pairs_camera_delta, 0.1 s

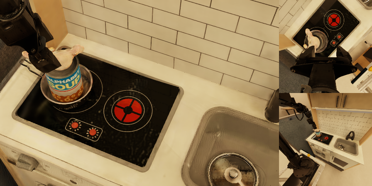R -142 -64 598, 27 48 84, 32 78 -54, 50. Camera 629, 0 -57 -82

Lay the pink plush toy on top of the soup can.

position x=-3 y=-1 z=-3 rotation rx=+1.0 ry=-0.6 rz=+0.3 grip=+1
